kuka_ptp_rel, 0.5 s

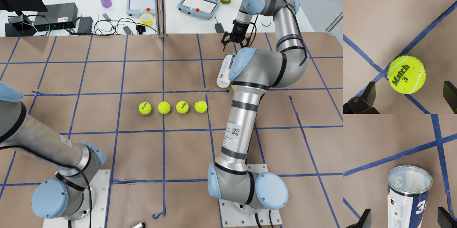R joints 76 -34 36 -70 -87 5, 748 -406 96, -38 15 -91, -34 -94 -1, 87. L joints -31 -98 -121 -51 89 13, 355 697 86, 1 -1 -100, 71 -70 1, 88. Camera -27 -24 888, 44 -2 -90, -4 -100 1

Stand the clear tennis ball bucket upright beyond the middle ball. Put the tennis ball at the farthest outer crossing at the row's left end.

R: PTP_REL {A1 -0.15, A2 0.04, A3 0.01, A4 -0.09, A5 0.21, A6 0.16}
R: GRIP(87.6)
L: GRIP(87.6)
